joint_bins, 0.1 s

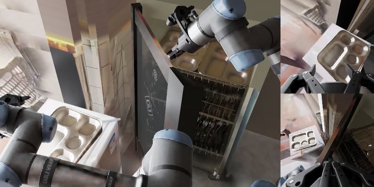R joints 109 -105 67 -87 -84 -9, 361 -11 607, 50 28 -82, 49 -87 0, 0. L joints -25 -66 -104 -88 64 62, 380 526 364, 49 -1 -87, -1 -100 1, 88. Camera -353 298 1179, 69 -20 -69, -28 -96 0

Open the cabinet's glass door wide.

136 133 124 127 124 134 0 128 128 128 128 128 128 255
